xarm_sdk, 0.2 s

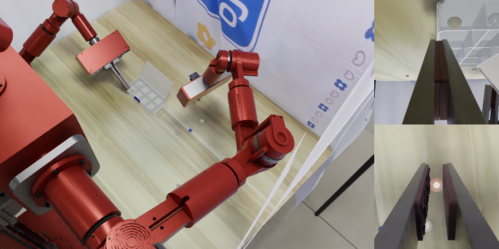R 474 -60 62, 6 34 -94, 99 -14 1, 9. L 353 149 37, 1 -80 -60, 100 0 2, 0. Camera -7 -528 1024, 35 37 -86, 73 -69 0
right.set_servo_cartesian([474.3, -60.1, 61.8, 179.3, -19.9, 82.4])
right.set_gripper_position(85)
left.set_servo_cartesian([352.9, 149.2, 36.7, 177.8, 52.9, 88.1])
left.set_gripper_position(0)

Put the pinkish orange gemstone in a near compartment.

right.set_servo_cartesian([474.2, -60.1, 64.7, 179.4, -20.2, 82.0])
right.set_gripper_position(30)
left.set_servo_cartesian([351.6, 151.9, 33.2, 178.5, 51.8, 88.7])
